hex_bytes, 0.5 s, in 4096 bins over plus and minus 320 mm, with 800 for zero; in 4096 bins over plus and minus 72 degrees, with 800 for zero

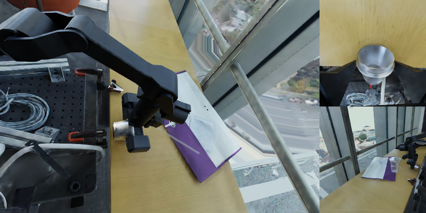R 52 482 219, -19 98 -4, 22 0 -98, 86. Camera 518, 28 79 55, 94 -33 0

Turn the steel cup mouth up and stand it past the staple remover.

8028018008007F67FC000
